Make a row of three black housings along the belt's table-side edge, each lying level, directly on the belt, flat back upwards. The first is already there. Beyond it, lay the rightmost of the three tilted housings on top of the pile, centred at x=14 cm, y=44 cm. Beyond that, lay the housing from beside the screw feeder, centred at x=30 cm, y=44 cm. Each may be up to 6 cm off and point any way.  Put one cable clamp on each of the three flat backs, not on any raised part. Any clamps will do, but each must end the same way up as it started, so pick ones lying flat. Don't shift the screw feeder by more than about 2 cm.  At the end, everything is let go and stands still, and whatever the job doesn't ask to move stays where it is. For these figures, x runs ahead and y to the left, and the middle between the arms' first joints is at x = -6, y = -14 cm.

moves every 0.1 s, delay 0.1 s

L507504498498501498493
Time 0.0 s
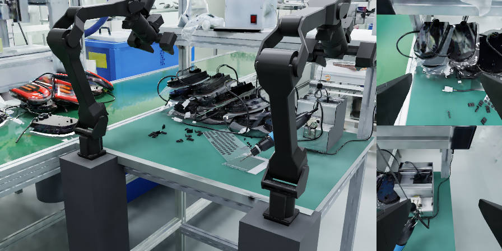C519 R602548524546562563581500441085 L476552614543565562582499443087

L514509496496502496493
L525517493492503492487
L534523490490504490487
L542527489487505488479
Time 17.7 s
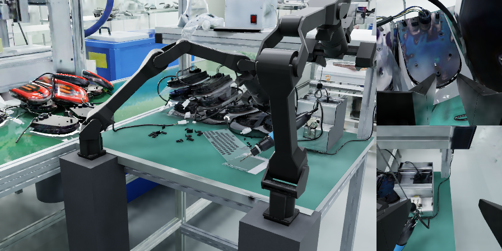C519 R602548524546562563581500441085 L573601579554576535555500416026

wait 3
L501501501
L501502502
L502503502
L501504503
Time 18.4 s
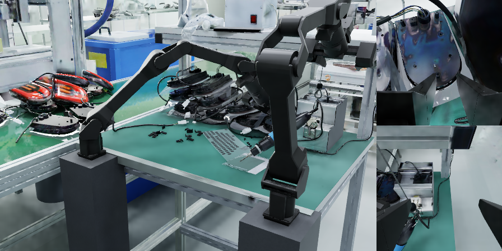C519 R602548524546562563581500441085 L573601579554576535554500416026

L501503502
L501502502501500501500
L501504502
L502503503
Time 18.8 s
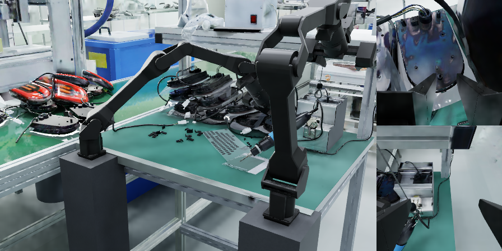C519 R602548524546562563581500441085 L574603580554577536554501416026

L502503503
L501502502
L501503502
L501503501501501500500
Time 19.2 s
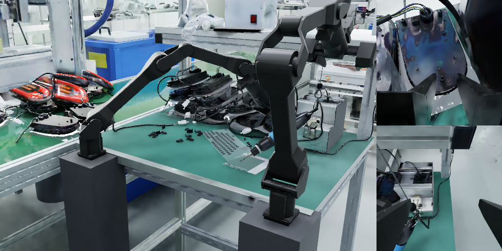C519 R602548524546562563581500441085 L574604581553576536555501416026

L501504502
L501504503
L501503502
L500504501
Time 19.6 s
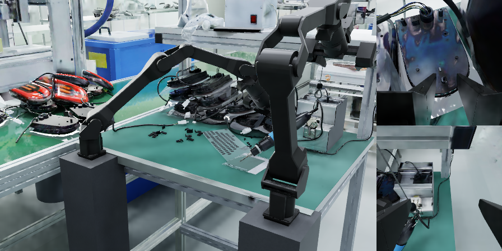C519 R602548524546562563581500441085 L574605582554576536554502416026

L501504500
L501505500
L500505500
L500504500
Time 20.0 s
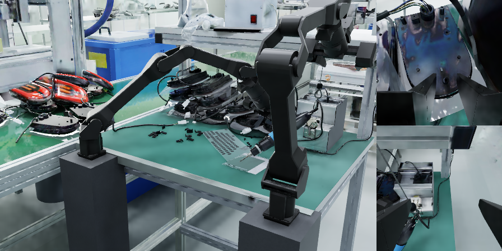C519 R602548524546562563581500441085 L574606582554576536554502416026

L500503500
L501503499
L500504499
L500504499
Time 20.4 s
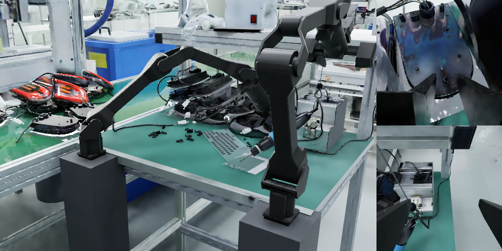C519 R602548524546562563581500441085 L574607582554576536554502416026

L500505500
L500500500
L500500500
hold
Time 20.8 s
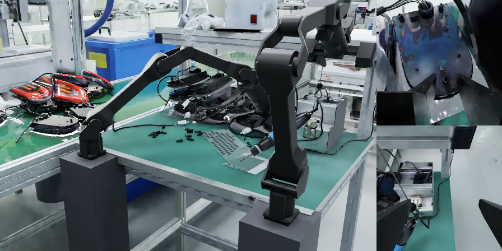C519 R602548524546562563581500441085 L574607582554576536554502416026

hold
hold
L500500499
L500500499500500500474
L500500500500500499474
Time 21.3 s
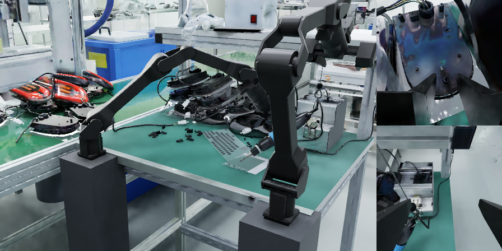C519 R602548524546562563581500441085 L574607582554576536554502416012

L500500500500500500488
L500501501500500500495
L500500500500500500495
L500501500500500500495
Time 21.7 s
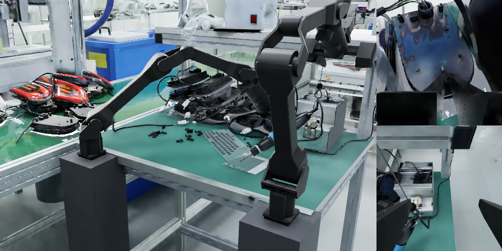C519 R602548524546562563581500441085 L574607582554576536554502416005

L499495499
L498488497
L493477492
L488467488
